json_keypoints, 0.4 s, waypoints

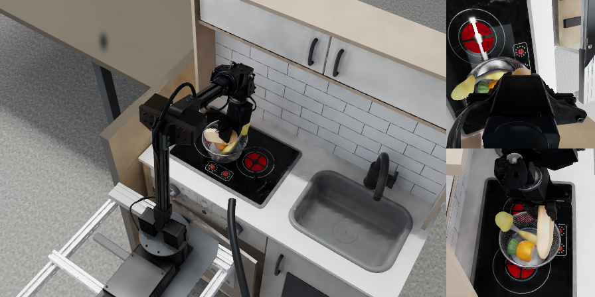R 268 13 103, -31 -1 -95, -93 20 30, 23. Camera -351 -361 1007, 51 32 -80, 53 -85 0
{"arm": {"points": [305.0, 14.3, 217.0, 288.0, 9.2, 96.4, 248.1, 17.6, 109.3]}}

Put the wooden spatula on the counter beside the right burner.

{"arm": {"points": [304.5, -1.3, 231.6, 279.0, 0.9, 113.9, 260.4, 5.4, 119.7]}}
